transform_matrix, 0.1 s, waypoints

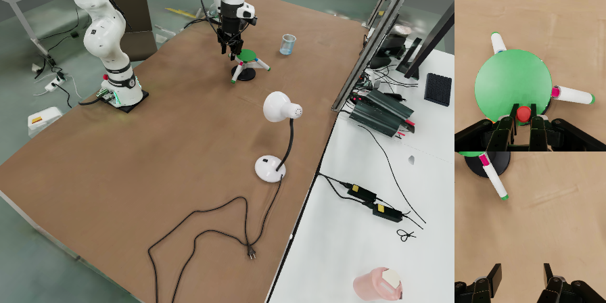R 436 -281 283, 0 0 -100, 94 -34 0, 57. L 370 -17 146, 40 5 -92, 14 -99 1, 18. Camera 862 -1159 882, -23 54 -81, 88 48 7
right matrix: 0.344 0.939 -0.005 0.436 0.939 -0.344 -0.003 -0.281 -0.004 -0.003 -1.000 0.283; gripper: 0.057
left matrix: 0.906 0.137 0.400 0.370 0.128 -0.991 0.050 -0.017 0.403 0.006 -0.915 0.146; gripper: 0.018

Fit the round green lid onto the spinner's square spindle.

right matrix: 0.346 0.938 0.001 0.435 0.938 -0.346 0.010 -0.282 0.010 -0.003 -1.000 0.282; gripper: 0.056
left matrix: 0.907 0.138 0.398 0.397 0.128 -0.990 0.054 -0.036 0.401 0.002 -0.916 0.144; gripper: 0.001
